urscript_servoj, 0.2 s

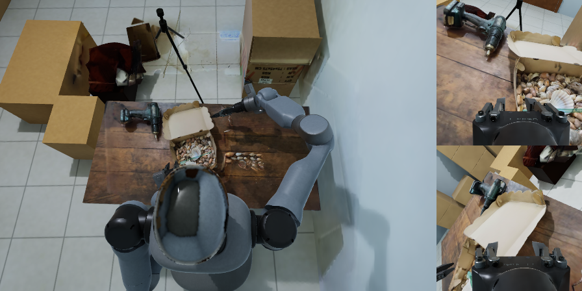R joints -156 -60 89 58 106 -29 -48, 562 -11 109, -5 82 -57, 59 -44 -68, 63. L joints 108 -92 -21 -138 -21 35 -27, 306 195 75, 72 9 -68, 29 -94 19, 37. Camera -8 -49 1211, 34 1 -94, 4 -100 0
servoj([-2.7262, -1.0503, 1.5473, 1.0106, 1.8477, -0.4985, -0.8419]) # right
rq_move(99) # right
servoj([1.8886, -1.5994, -0.3664, -2.4160, -0.3626, 0.6182, -0.4735]) # left
rq_move(164) # left

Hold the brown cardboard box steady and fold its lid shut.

servoj([-2.7673, -1.0949, 1.5483, 0.9716, 1.8564, -0.4801, -0.8271]) # right
rq_move(98) # right
servoj([1.8148, -1.5657, -0.3633, -2.3535, -0.4233, 0.6112, -0.5226]) # left
rq_move(167) # left
